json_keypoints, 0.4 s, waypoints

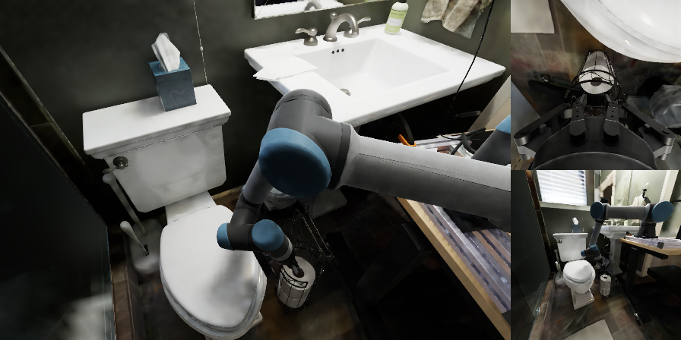R 378 -75 419, -37 -8 -93, 30 -95 -4, 37. Camera 565 273 1275, -11 -68 -72, -99 16 0
{"arm": {"points": [422.3, -65.1, 529.9, 369.5, -47.4, 419.8, 386.8, -102.2, 417.7]}}

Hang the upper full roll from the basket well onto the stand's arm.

{"arm": {"points": [410.1, -68.1, 517.6, 366.8, -67.8, 405.2, 373.0, -87.3, 404.6]}}
